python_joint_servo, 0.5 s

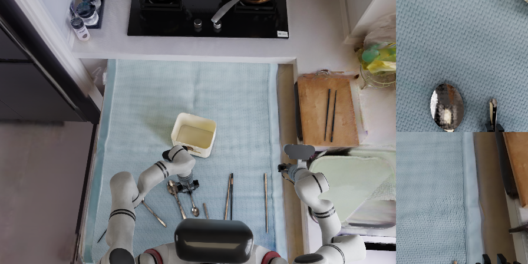R joints 17 98 -92 -112 -149 -95 205, 370 -289 144, 42 0 -91, 1 -100 0, 13. L joints -59 -111 130 51 115 77 -244, 287 86 12, -17 -5 -98, 33 -95 0, 7. Camera 37 22 1385, 35 2 -94, 3 -100 -1
right.servo_j([0.295, 1.716, -1.606, -1.952, -2.594, -1.665, 3.586])
right.gripper.move(0.013)
left.servo_j([-1.031, -1.937, 2.278, 0.891, 2.000, 1.345, -4.262])
left.gripper.move(0.007)

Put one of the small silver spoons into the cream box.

right.servo_j([0.296, 1.716, -1.606, -1.950, -2.594, -1.667, 3.586])
left.servo_j([-1.057, -1.797, 2.252, 1.207, 2.008, 1.475, -4.423])
left.gripper.move(0.000)
